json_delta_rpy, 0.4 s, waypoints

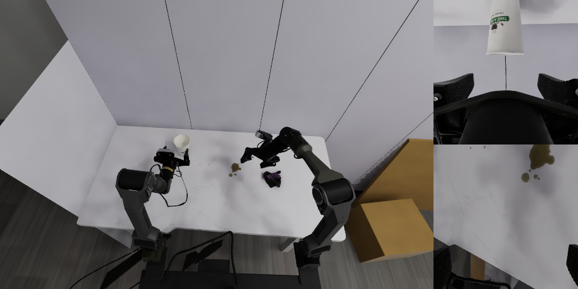R 317 -92 212, -3 53 -85, 9 -85 -53, 100. L 406 259 163, 96 -11 -24, 11 99 0, 99. Camera -190 27 1077, 57 4 -82, 4 -100 -2

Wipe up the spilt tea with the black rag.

{"right": {"position": {"x": 0.0, "y": 0.0, "z": 0.1}}, "left": {"position": {"x": -4.3, "y": -0.5, "z": -6.6}, "rotation": {"roll": 0.1, "pitch": 1.7, "yaw": 0.4}, "grip": 1.00}}
